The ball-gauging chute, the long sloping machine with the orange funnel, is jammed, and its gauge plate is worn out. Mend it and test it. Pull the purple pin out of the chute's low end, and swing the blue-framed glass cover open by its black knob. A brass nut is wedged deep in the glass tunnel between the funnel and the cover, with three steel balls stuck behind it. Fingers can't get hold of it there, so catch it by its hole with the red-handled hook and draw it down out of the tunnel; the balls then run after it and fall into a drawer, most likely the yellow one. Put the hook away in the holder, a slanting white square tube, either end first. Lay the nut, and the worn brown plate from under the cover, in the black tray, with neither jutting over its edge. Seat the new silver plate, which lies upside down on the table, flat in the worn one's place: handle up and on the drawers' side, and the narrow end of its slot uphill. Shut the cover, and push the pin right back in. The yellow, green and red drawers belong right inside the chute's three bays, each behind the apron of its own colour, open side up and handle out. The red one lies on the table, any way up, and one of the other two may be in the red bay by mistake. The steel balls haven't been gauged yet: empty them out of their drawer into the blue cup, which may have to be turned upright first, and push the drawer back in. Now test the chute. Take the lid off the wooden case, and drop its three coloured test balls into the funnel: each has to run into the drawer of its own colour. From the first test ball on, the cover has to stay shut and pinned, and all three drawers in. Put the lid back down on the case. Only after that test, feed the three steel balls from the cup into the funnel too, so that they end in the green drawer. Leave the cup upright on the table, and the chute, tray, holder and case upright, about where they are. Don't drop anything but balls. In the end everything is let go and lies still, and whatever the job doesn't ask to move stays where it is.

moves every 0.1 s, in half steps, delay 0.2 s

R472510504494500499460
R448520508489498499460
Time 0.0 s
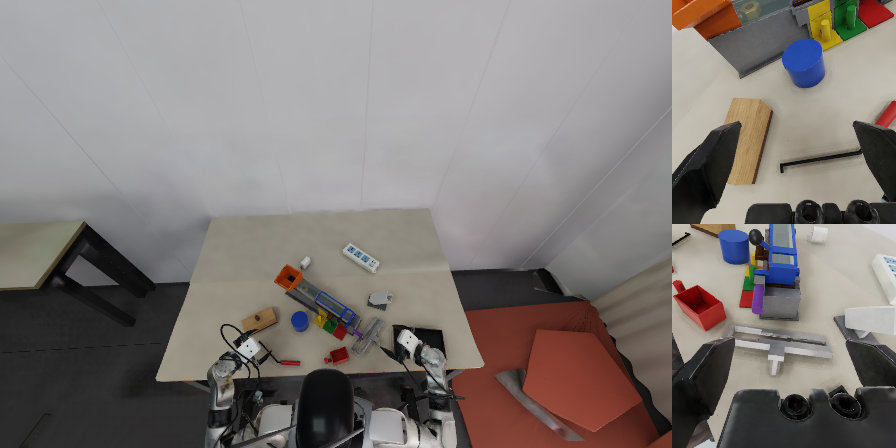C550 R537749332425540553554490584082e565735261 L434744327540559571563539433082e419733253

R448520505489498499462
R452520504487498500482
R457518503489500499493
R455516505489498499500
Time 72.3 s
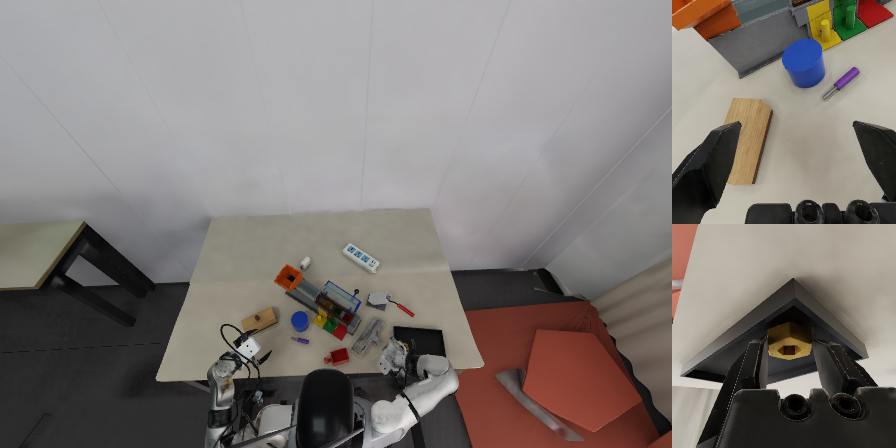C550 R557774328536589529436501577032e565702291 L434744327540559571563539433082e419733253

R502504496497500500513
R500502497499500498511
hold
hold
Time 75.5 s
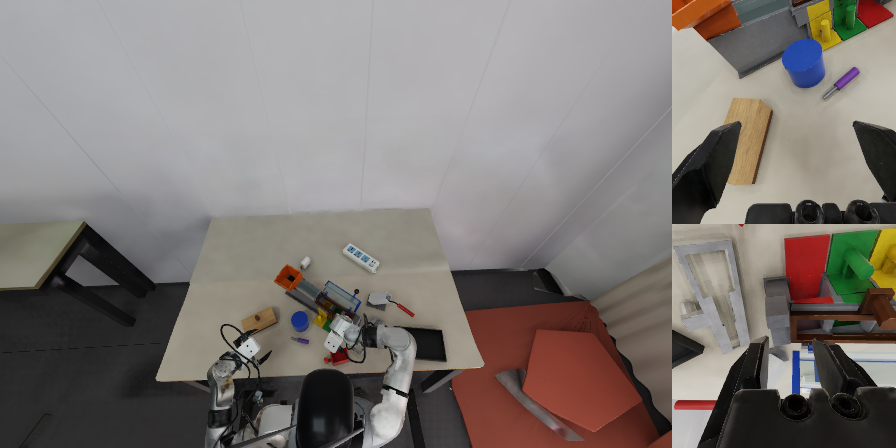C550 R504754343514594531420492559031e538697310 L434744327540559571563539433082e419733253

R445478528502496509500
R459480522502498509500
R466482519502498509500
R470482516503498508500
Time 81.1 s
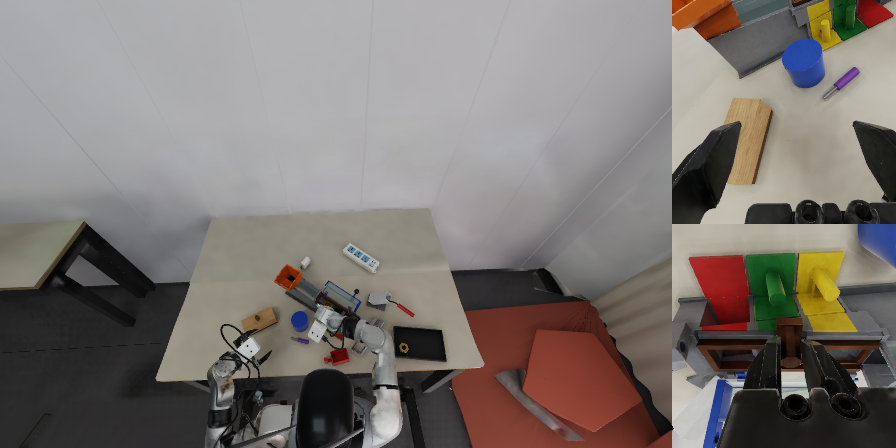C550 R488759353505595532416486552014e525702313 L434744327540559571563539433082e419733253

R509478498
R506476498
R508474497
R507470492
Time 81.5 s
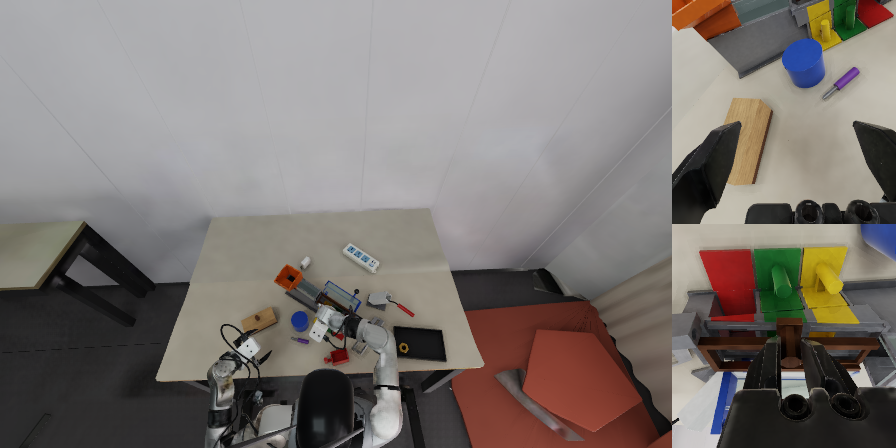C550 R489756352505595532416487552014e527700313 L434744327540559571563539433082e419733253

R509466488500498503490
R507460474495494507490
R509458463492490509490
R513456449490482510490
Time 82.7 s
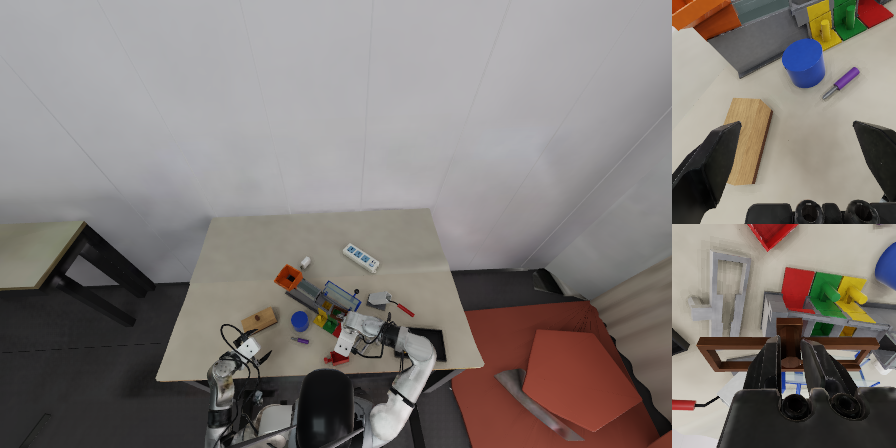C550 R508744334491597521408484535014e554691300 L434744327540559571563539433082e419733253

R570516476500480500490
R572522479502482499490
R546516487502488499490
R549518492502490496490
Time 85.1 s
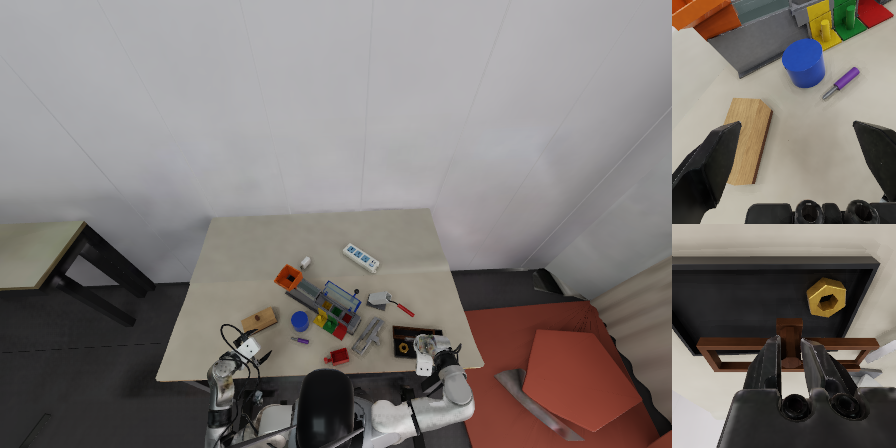C550 R567765328501596529400498510014e570696278 L434744327540559571563539433082e419733253

R520510500502500496490
R523510500e505512496
R520510500502500496490
R512498506
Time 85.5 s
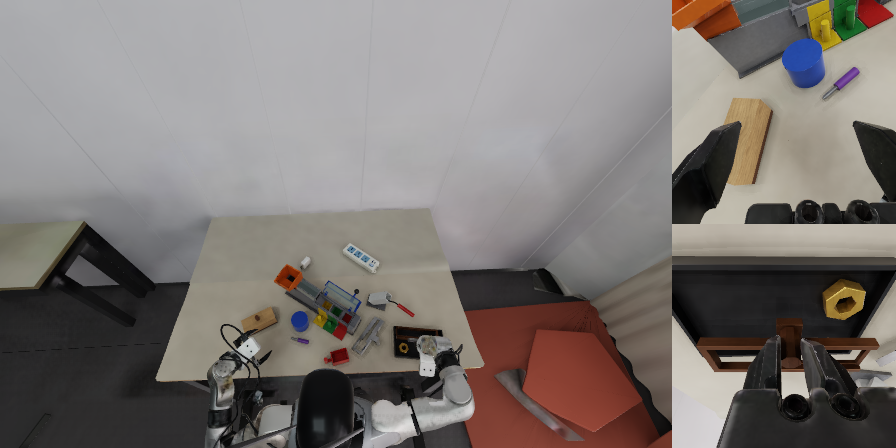C550 R570767327503596528400500510014e570697278 L434744327540559571563539433082e419733253

R504490515506500498490
R503496508
R504496505
R502496503
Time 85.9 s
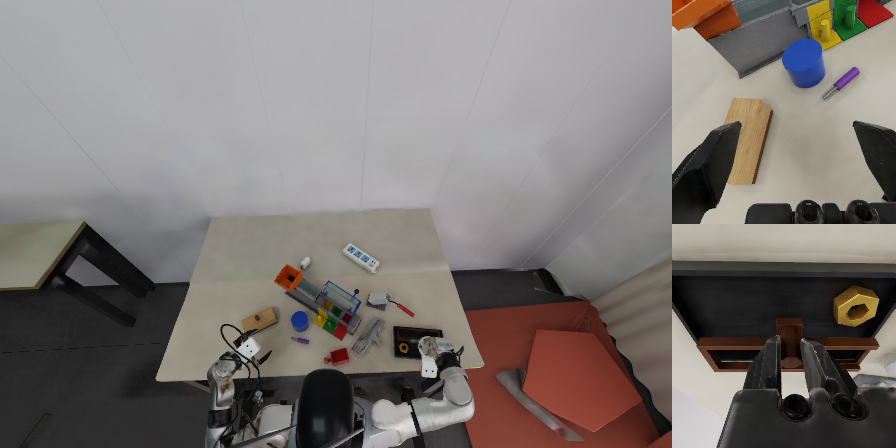C550 R571768327503596529400501509014e570698277 L434744327540559571563539433082e419733253

R502496503
R502498503
R503498500
hold
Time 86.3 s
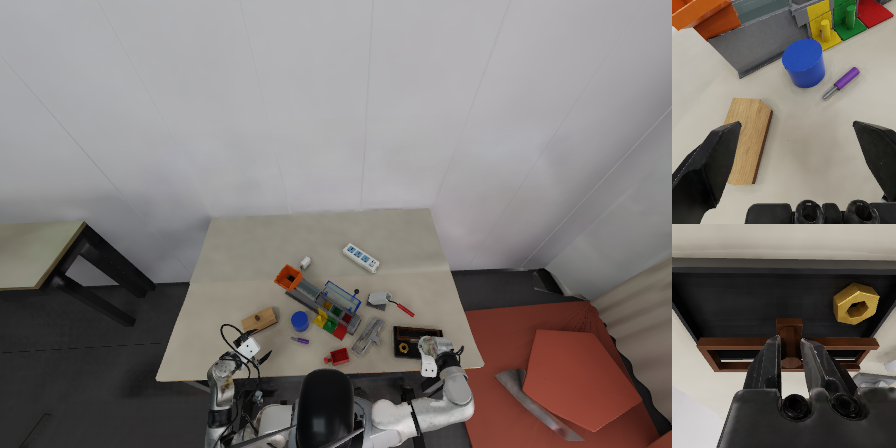C550 R571767328503596529400500509014e570698278 L434744327540559571563539433082e419733253

hold
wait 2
R502510499
R503518500499502498490
R503518500
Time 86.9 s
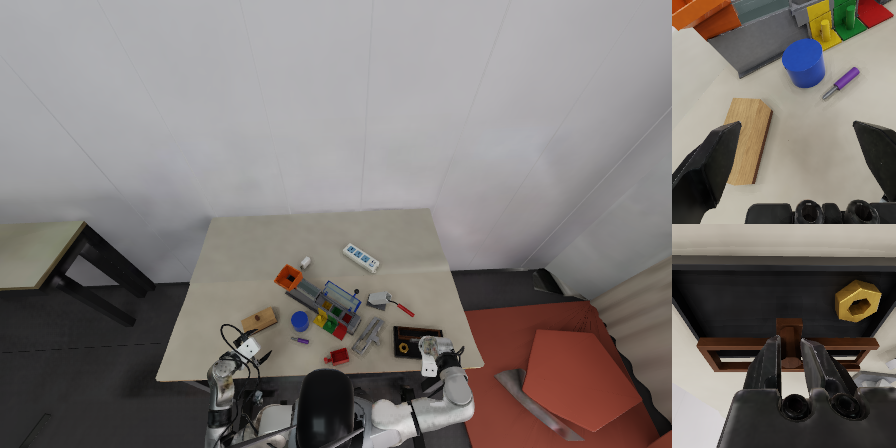C550 R571767328503595530400501510014e570698278 L434744327540559571563539433082e419733253

R503518500
R503518498
R502520499
R503514498
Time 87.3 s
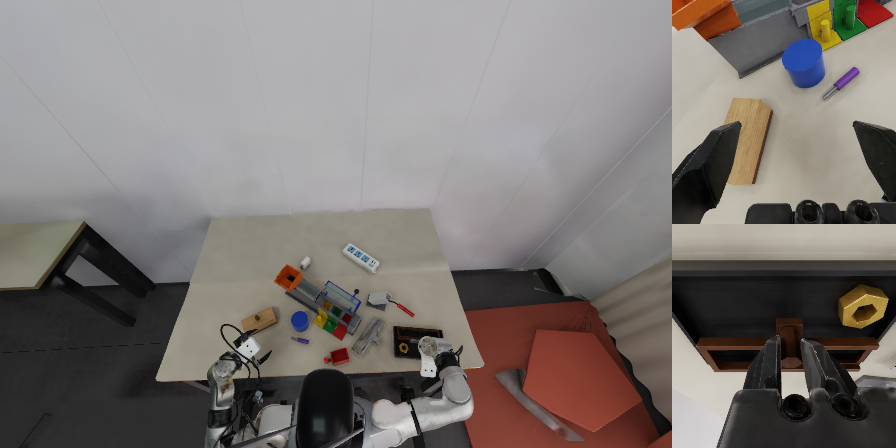C550 R571770328504595530401500511014e570699278 L434744327540559571563539433082e419733253

R503512498
R503512498
R503510498
R502506499
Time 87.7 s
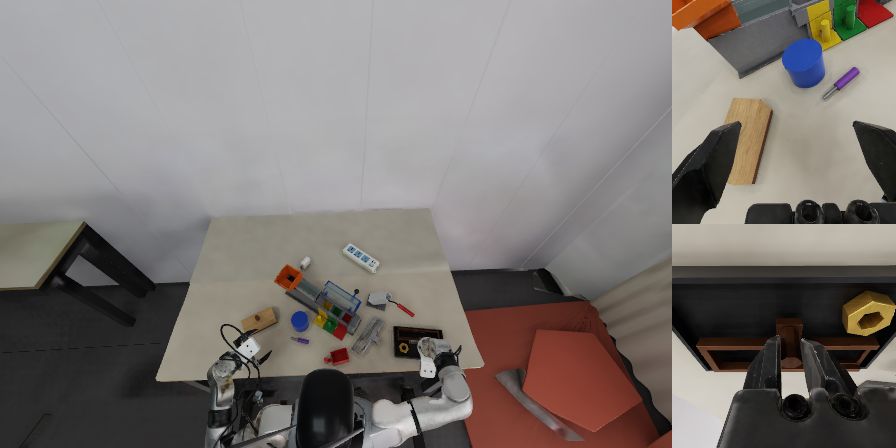C550 R572772328504595530401501511014e570700279 L434744327540559571563539433082e419733253

R502504499
R502504499
R500504497499500498516
R500502497499500498516
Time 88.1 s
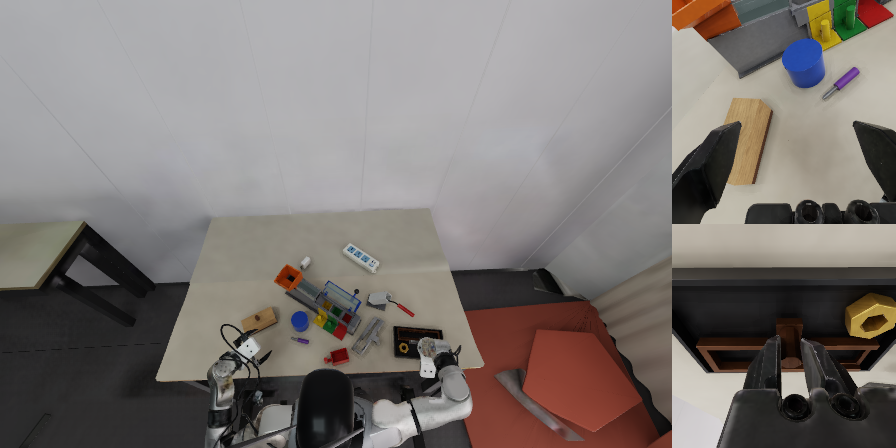C550 R572772328505595530401501511014e570700279 L434744327540559571563539433082e419733253

R499502498500498500513
hold
hold
hold
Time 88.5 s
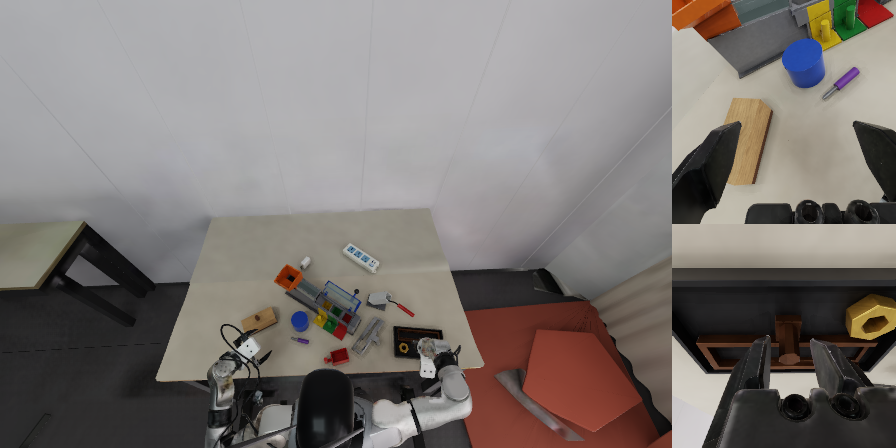C550 R572773328505595530401502511029e570700279 L434744327540559571563539433082e419733253

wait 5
R499480496
R498462491
R482446494500490500509
R466444499501480502509
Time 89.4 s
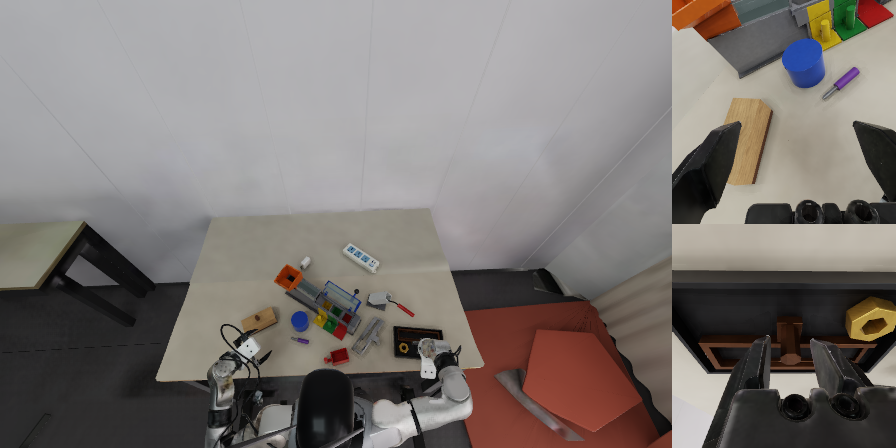C550 R572770327505595530401502510029e571699278 L434744327540559571563539433082e419733253

R448452502502468503505
R441460506504460502500
R433474509504454502500
R435480511504454502500
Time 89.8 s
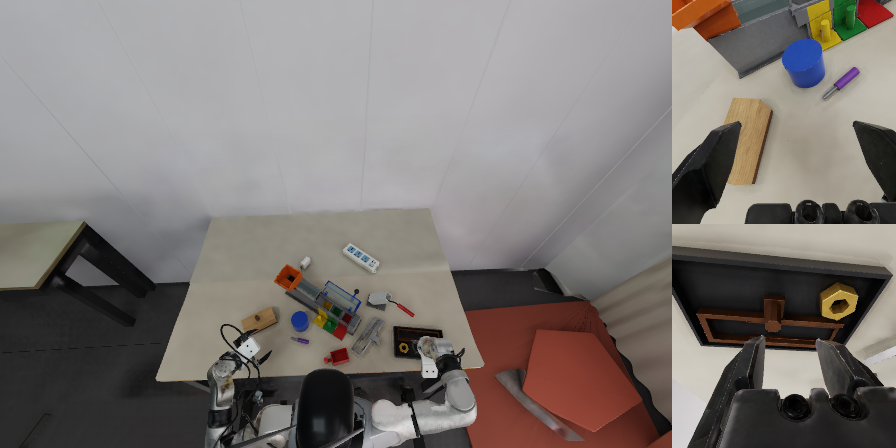C550 R566762327500595531400501495037e571696275 L434744327540559571563539433082e419733253

R435492511504454502500
R431498513504454502500
R433504515506452501500
R431506516507452502500
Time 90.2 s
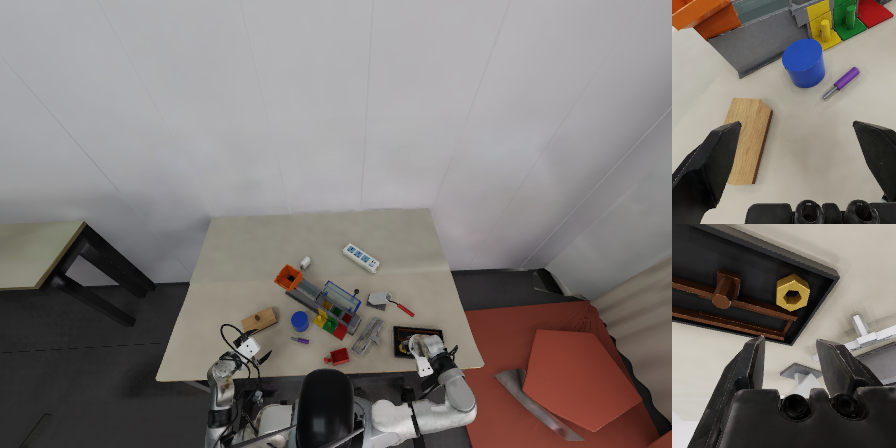C550 R555761327490595530405500469037e570696277 L434744327540559571563539433082e419733253

R434508516508454501500
R439508513507458502500
R456506509506470501500
R462504507503474500500
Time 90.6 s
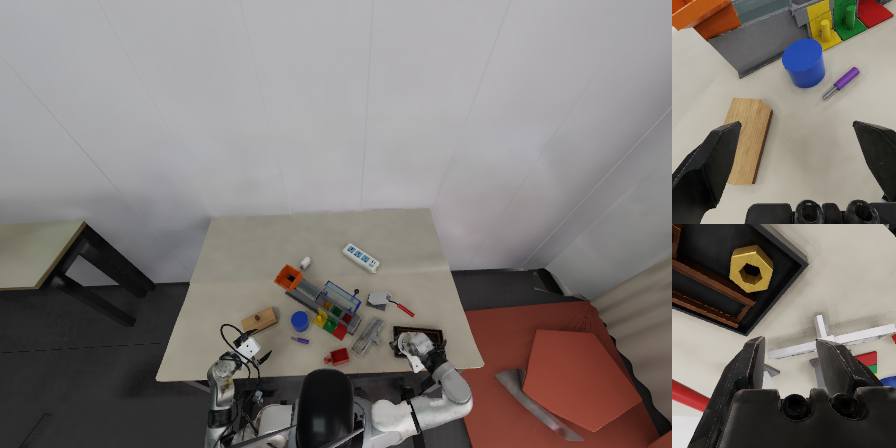C550 R544762329481594529417500445037e570697280 L434744327540559571563539433082e419733253

R467504506503476500500
R468504505503478500500
R472500507504482502500
R477500506503484500500
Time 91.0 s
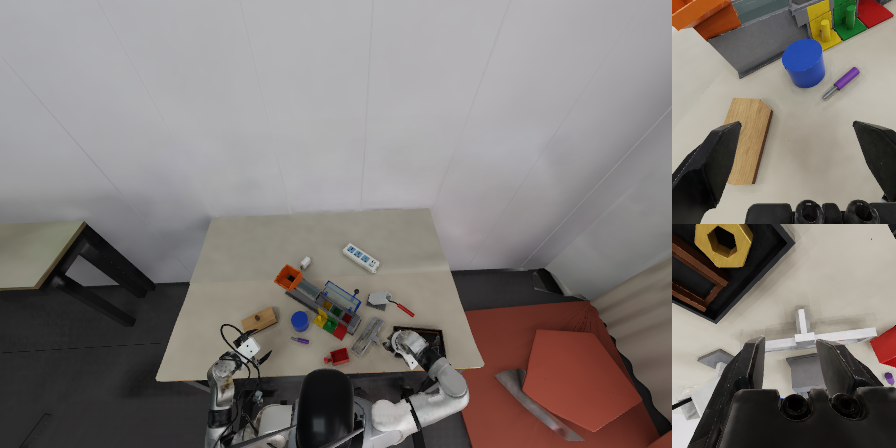C550 R539763329476593528425501434037e569699283 L434744327540559571563539433082e419733253

R478500507503486500500
R479498506503486500500
R477496506504486502500
R479496506503486500500
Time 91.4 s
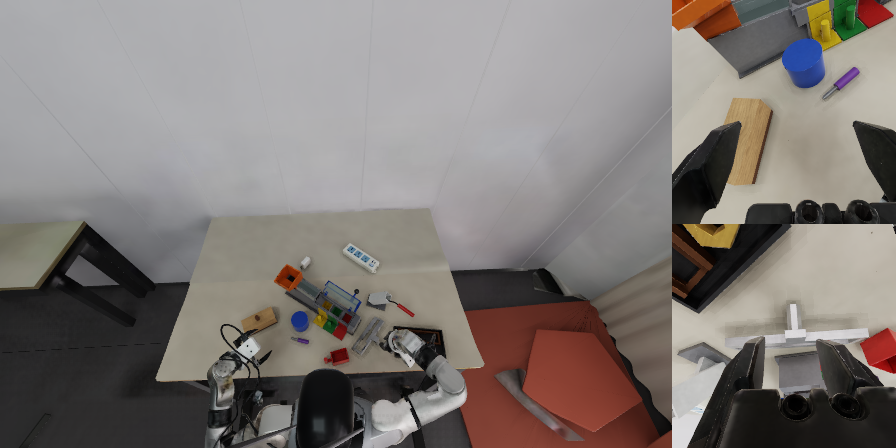C550 R536764330474593526430501429037e568699285 L434744327540559571563539433082e419733253

R484496505503490500500
R489496506503494500500
R495496504
R495496504
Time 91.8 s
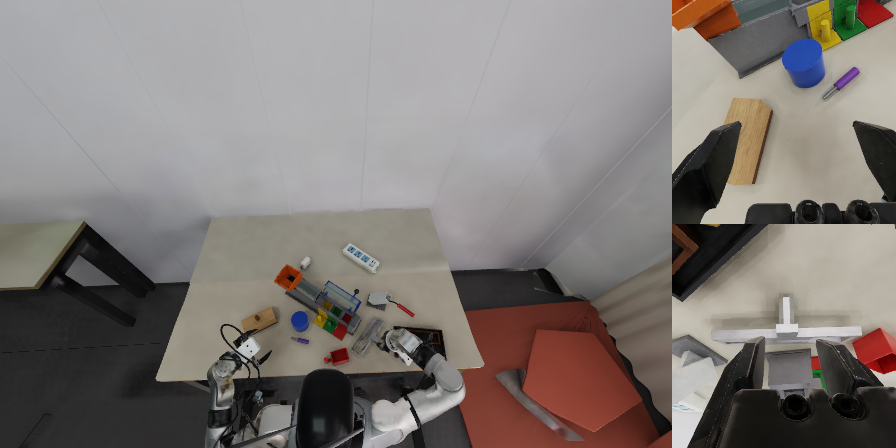C550 R534764330473593525434501425037e568700286 L434744327540559571563539433082e419733253

R495496504
R495496504
R495496504
R497496502
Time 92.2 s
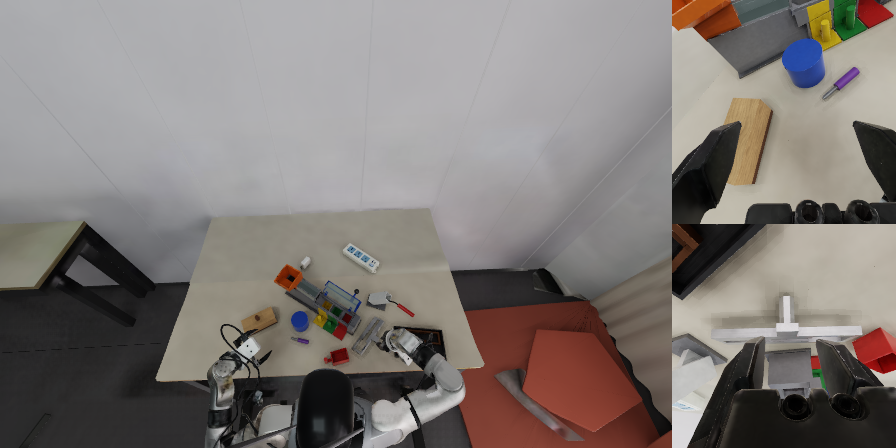C550 R534764330472593526434501425037e568700286 L434744327540559571563539433082e419733253

hold
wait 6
R494514505
R490526510498498501500
R490532510
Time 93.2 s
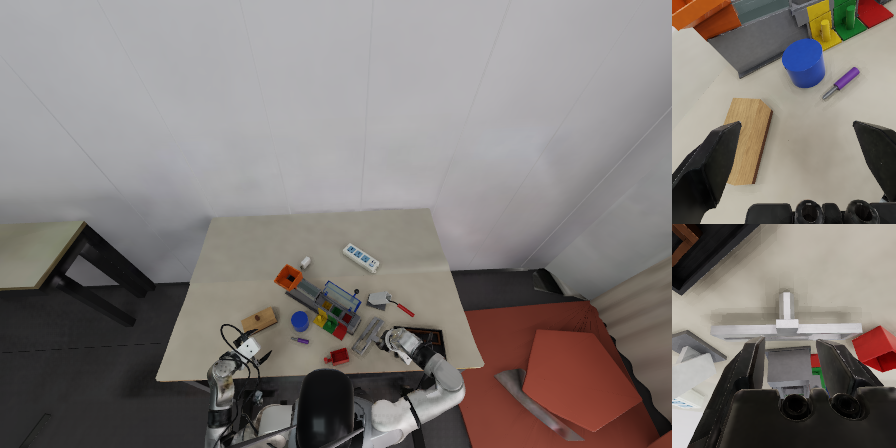C550 R533764330471592525435501424037e567700287 L434744327540559571563539433082e419733253

R502524509
R501520504
R501518504
R500520503
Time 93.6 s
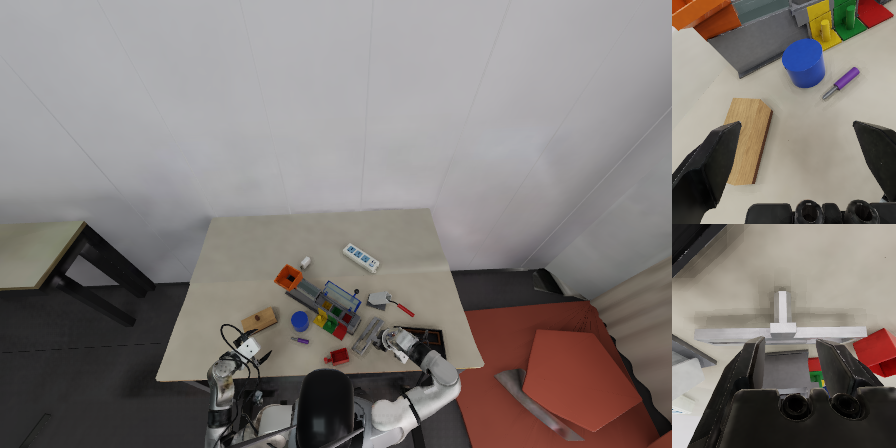C550 R530768332470592525436500423037e566702289 L434744327540559571563539433082e419733253

R502520503499500498500e493496511
R502518503e493492511
R503518500
R502522496
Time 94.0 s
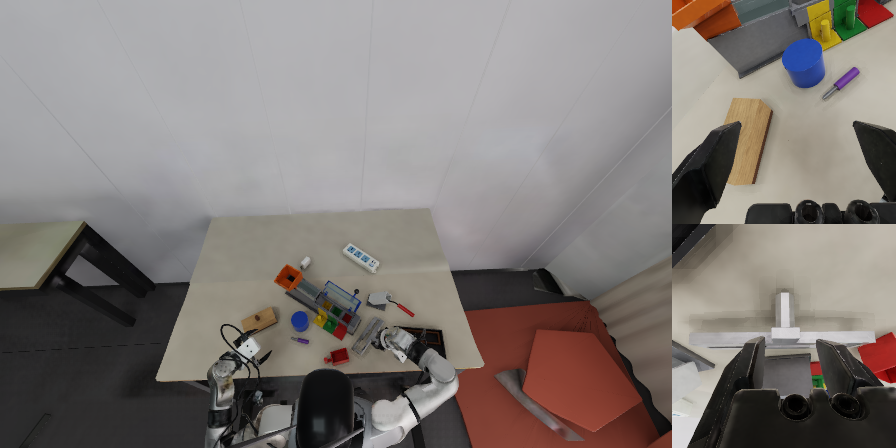C550 R530770333470592525437501422037e566703291 L434744327540559571563539433082e419733253

R502514499
R503510498
R505506496
R505506496
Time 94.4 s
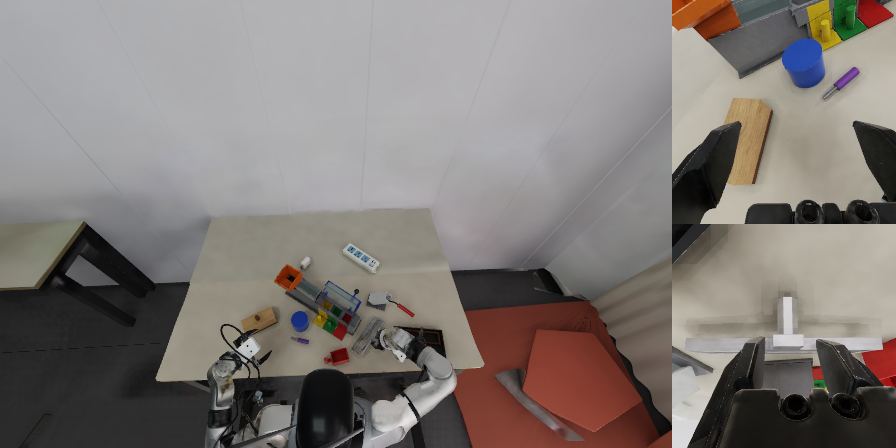C550 R529772333470592525437501422037e565703292 L434744327540559571563539433082e419733253

R502506496
R503504498
hold
R502502499500500500464
R500500500500500500464
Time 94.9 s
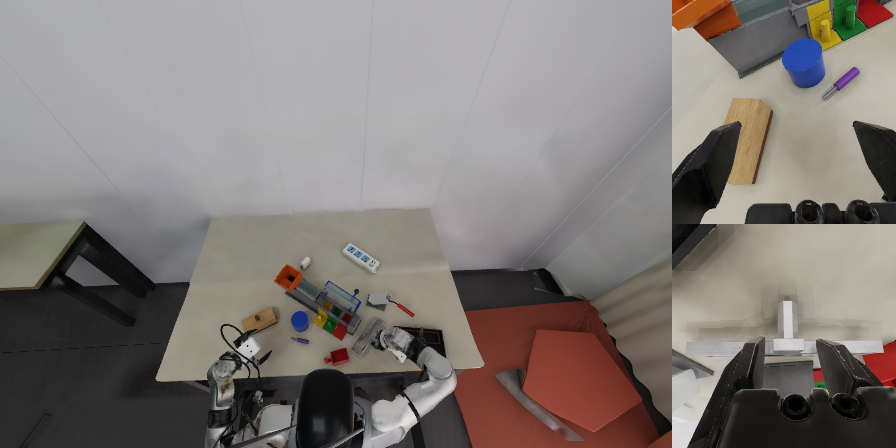C550 R530772333471592524436500423037e565703292 L434744327540559571563539433082e419733253

R500500500500500500477
R500500500500500500481
R500500500500500500481
R500500500500500500481
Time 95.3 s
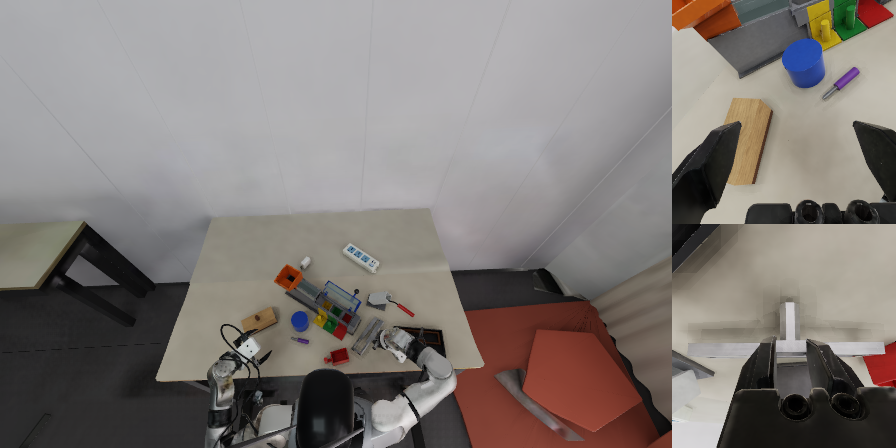C550 R530772333471592525436500423020e565703292 L434744327540559571563539433082e419733253

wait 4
R499478498500500503490 L521494501499502486460
R497458500 L543490499499504470460
R486432498497504515490 L563484499499506457461
R473418498493506526490 L569484497499506453480
R479442499494506522490 L549488497498504468492
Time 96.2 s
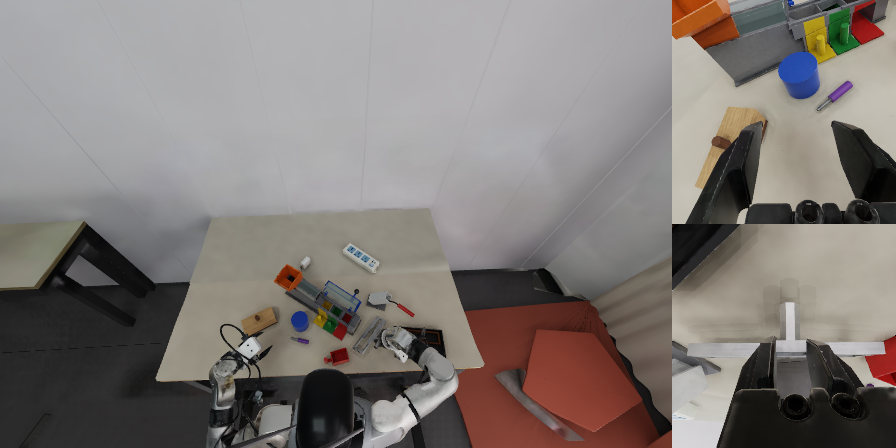C550 R530767333470592524435499424020e565701290 L439743327548552570567530432039e420735254

R473442498493506526490 L549488495495504468500
R468432498493508533490 L555484495494506464500
R476440501495508527490 L545488495497506470500
R473440501495508529490 L548488493495508468500
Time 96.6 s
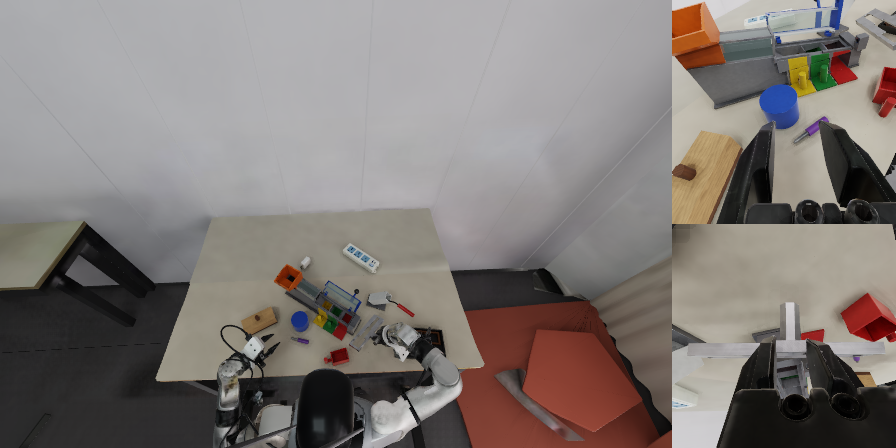C550 R526757332457588521433484428020e566697288 L448739327559541569570515431031e422739255

R467436500492510535490 L555484492494508464500
R461422502491512543490 L569476491494510454500
R458422502490512546490 L573476489493510452500
R458426502490512546490 L574474488490512452500
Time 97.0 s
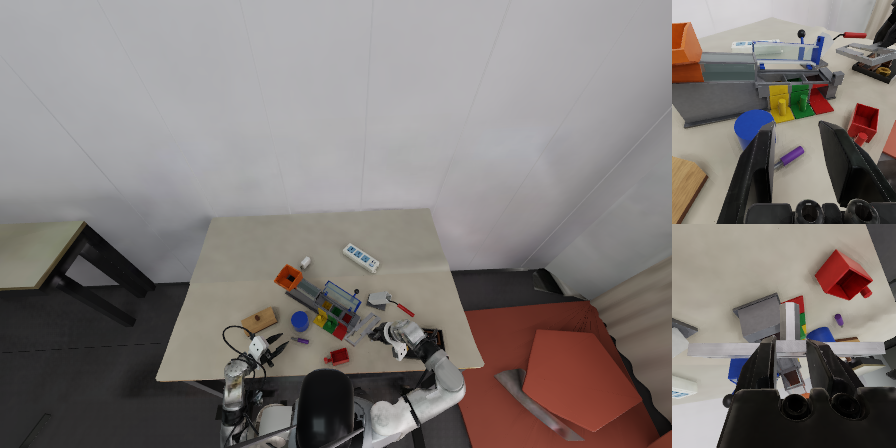C550 R521747331443580519433468433020e567695286 L456736326569529567570499428031e426743257

R457430503491512547490 L573474486490514452500
R457434503491512547490 L573472483491516453500
R457436503491510547490 L572472482491516453500
R457442503491510547490 L565474482492514463500
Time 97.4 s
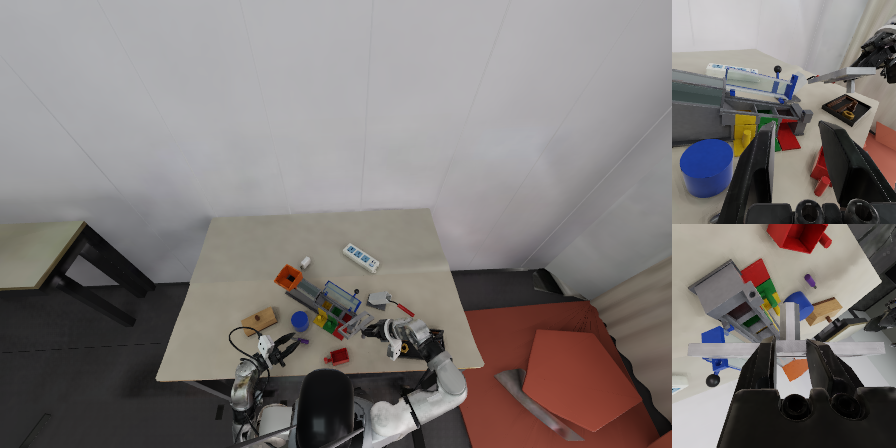C550 R514736331426565519439447442020e567694285 L467731325577510563564476426031e433749259

R457444503491510547490 L555478482494514469500
R457450503493512549490 L536486487496512482500
R457452503493510549490 L523492490498508491500e499500498
R457458503491510547490 L515496493499506496500e490496497
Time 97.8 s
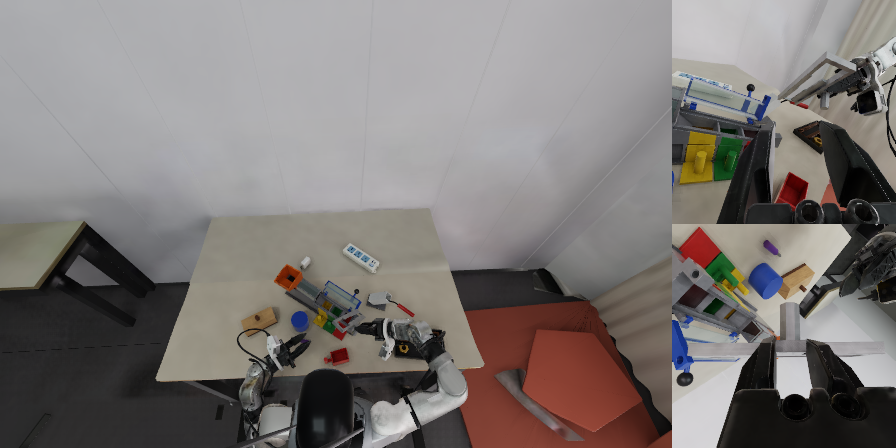C550 R507728331413545520451429450020e568695284 L475727323580498559554463425031e438752260

R457460503491510547490 L512496493500506497500
R454466500491508550490 L511496494500506497500
R456472499491508550490 L509498495
R456476499493508549490 L508498497
